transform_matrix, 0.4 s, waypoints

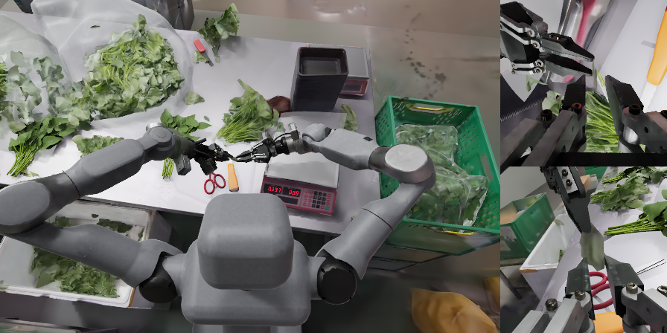R 433 45 172, -18 95 -26, 98 15 -14, 17. L 425 78 194, 26 -65 -72, -21 68 -70, 19. Camera -86 -6 1095, 47 1 -88, 2 -100 0
right matrix: 0.098 0.979 -0.181 0.433 0.283 0.147 0.948 0.045 0.954 -0.144 -0.262 0.172; gripper: 0.017
left matrix: -0.942 -0.215 0.259 0.425 -0.334 0.683 -0.649 0.078 -0.038 -0.698 -0.715 0.194; gripper: 0.019

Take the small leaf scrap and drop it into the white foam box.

right matrix: 0.099 0.979 -0.179 0.433 0.282 0.145 0.948 0.045 0.954 -0.145 -0.262 0.172; gripper: 0.014
left matrix: -0.942 -0.213 0.261 0.427 -0.334 0.683 -0.649 0.072 -0.040 -0.698 -0.715 0.189; gripper: 0.017
